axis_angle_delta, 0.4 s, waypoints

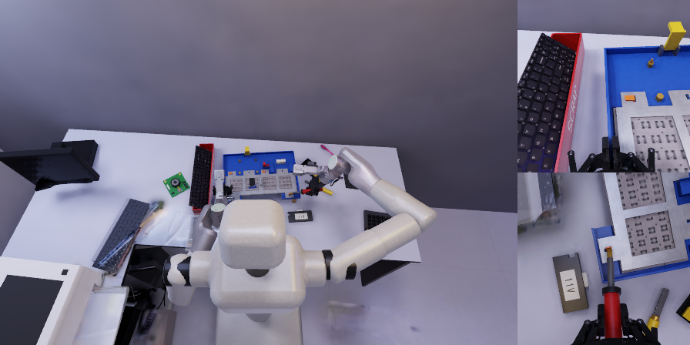R 398 -244 135, 5 35 -93, 99 -15 0, 19. L 460 154 89, 83 3 -56, 3 -100 0, 4. Camera -182 1 1288, 51 -1 -86, -3 -100 0

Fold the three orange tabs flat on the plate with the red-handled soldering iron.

right position: -0.2 1.0 -0.6; rotation: 0.38 0.37 0.85 0.4; gripper: 0.0
left position: 0.0 0.0 0.0; rotation: 0.16 0.75 0.65 0.1; gripper: 0.0
